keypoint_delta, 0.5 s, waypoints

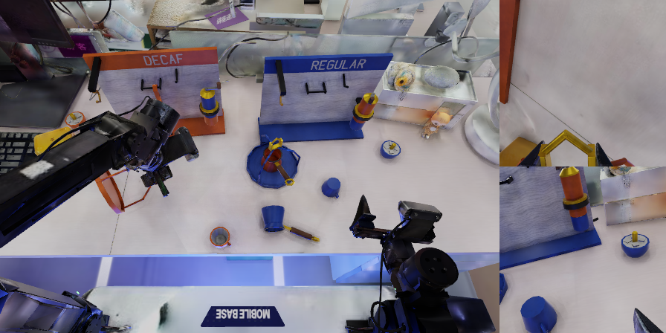R 302 590 237, 2 20 98, 98 20 -6, 87. L -211 599 333, -18 92 35, 44 40 -81, 33. Camera 716, 2 88 48, 100 -2 0

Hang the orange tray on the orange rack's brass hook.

R500500500 L445494488542444613526452558
